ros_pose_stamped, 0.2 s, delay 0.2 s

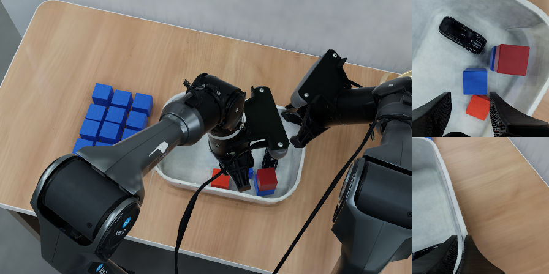R 379 -51 68, 15 66 -73, 94 -33 -11, 10. L 266 22 72, 8 -15 -99, -86 -50 1, 42. Camera -115 -28 959, 41 11 -90, 26 -97 0
right_pose: {position: {x: 0.3794, y: -0.0505, z: 0.0683}, orientation: {x: -0.772, y: -0.520, z: -0.268, w: 0.250}}
right_gripper: {position: 0.0097}
left_pose: {position: {x: 0.2659, y: 0.0219, z: 0.0722}, orientation: {x: 0.864, y: -0.496, z: 0.071, w: 0.045}}
left_gripper: {position: 0.0424}

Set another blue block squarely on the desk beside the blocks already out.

right_pose: {position: {x: 0.3793, y: -0.0506, z: 0.0683}, orientation: {x: -0.771, y: -0.520, z: -0.268, w: 0.250}}
right_gripper: {position: 0.0052}
left_pose: {position: {x: 0.2649, y: 0.0149, z: 0.0657}, orientation: {x: 0.866, y: -0.493, z: 0.074, w: 0.052}}
left_gripper: {position: 0.0425}
